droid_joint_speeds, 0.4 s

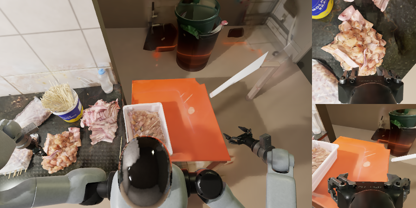R joints -143 47 111 121 55 -32 -50, 298 -459 237, 74 33 -59, 38 -92 -3, 102. L joints 53 42 23 -102 -52 18 56, 220 603 174, 0 -1 -100, -71 -71 0, 49. Camera -91 -23 1201, 51 -1 -86, -3 -100 0

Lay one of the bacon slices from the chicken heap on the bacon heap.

[0.00, 0.00, 0.00, 0.00, 0.00, 0.00, 0.00, 0.00, -0.01, 0.01, 0.04, 0.01, -0.01, 0.00, 0.00, 0.52]
